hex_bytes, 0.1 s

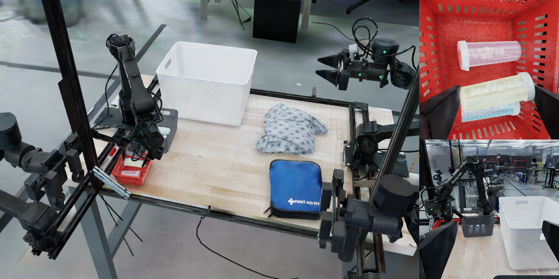R 363 609 1102, -96 4 28, 28 0 96, 80. L -261 927 993, -32 94 -8, -93 -29 21, 65. Camera 976, 0 64 77, 100 -1 0

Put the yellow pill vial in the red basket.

8008008008008008000007EF8077FE8107FD7F7073
